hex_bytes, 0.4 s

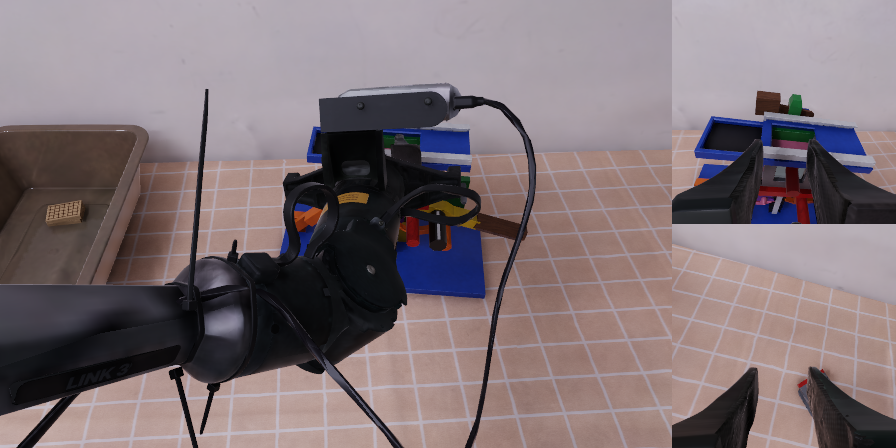R 441 431 456, -12 74 67, 96 -9 27, 32. L 32 331 403, 18 27 95, 98 -15 -14, 31. Camera 543, -2 73 68, 100 3 0

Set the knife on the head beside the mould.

66798585172D7819D8AF46807705647B65BA311003
